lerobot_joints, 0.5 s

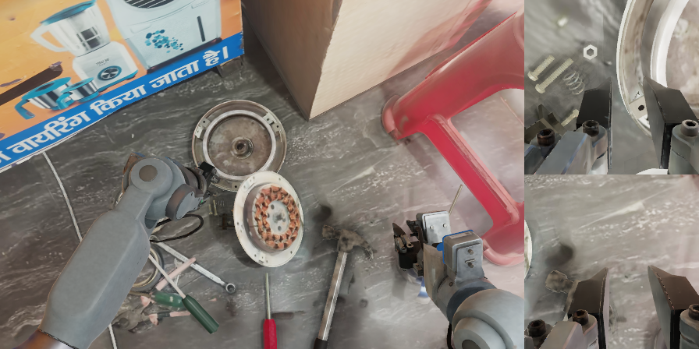R joints -79 42 8 118 60 -41 28, 376 -224 215, 53 14 -84, 23 -97 -2, 24. L joints 48 -71 1 -73 -118 6 -60, 467 121 59, 21 -22 -95, 86 -42 29, 18. Camera 258 13 1104, 22 1 -98, 4 -100 0
{"right_j1.pos": -78.8, "right_j2.pos": 41.8, "right_j3.pos": 8.3, "right_j4.pos": 118.3, "right_j5.pos": 60.2, "right_j6.pos": -41.2, "right_j7.pos": 28.5, "right_grip.pos": 24, "left_j1.pos": 47.6, "left_j2.pos": -70.9, "left_j3.pos": 1.3, "left_j4.pos": -72.7, "left_j5.pos": -118.3, "left_j6.pos": 6.1, "left_j7.pos": -59.9, "left_grip.pos": 18}

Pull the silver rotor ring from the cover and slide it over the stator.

{"right_j1.pos": -43.6, "right_j2.pos": 44.5, "right_j3.pos": -23.0, "right_j4.pos": 107.2, "right_j5.pos": 88.5, "right_j6.pos": -41.7, "right_j7.pos": 50.9, "right_grip.pos": 24, "left_j1.pos": 44.1, "left_j2.pos": -69.0, "left_j3.pos": 7.1, "left_j4.pos": -72.9, "left_j5.pos": -112.0, "left_j6.pos": 11.3, "left_j7.pos": -60.2, "left_grip.pos": 18}
